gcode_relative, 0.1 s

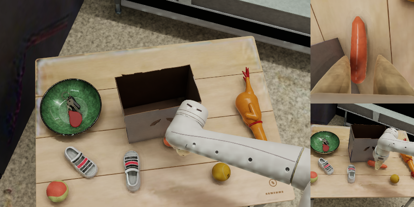R 550 -106 38, 12 -4 -99, -96 26 -12, 57. Camera 199 44 1253, 38 -7 -92, -18 -98 0

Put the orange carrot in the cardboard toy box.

G91 G1 X0.4 Y0.2 Z-2.1 A0.0 B0.0 C0.0 S58.1
